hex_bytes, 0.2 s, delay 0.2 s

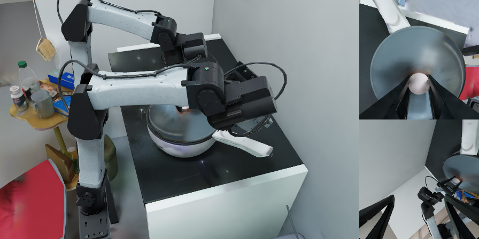R 129 497 615, 25 35 90, -58 80 -15, 98. L 19 696 766, 21 91 -35, -84 -2 -55, 35. Camera 852, 0 70 71, 100 -1 0

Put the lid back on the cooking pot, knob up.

8008008008008008000007FC7F88008097FF8095EA
